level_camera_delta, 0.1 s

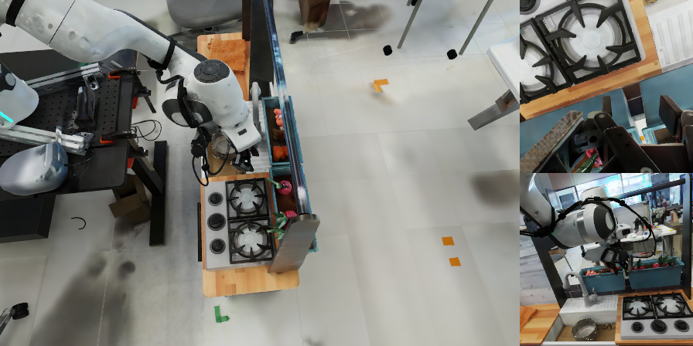R -17 798 435, 22 97 -7, 28 1 96, 51. Camera 1100, 1 90 45, 100 -1 0

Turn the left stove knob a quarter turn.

R416547474510530517498
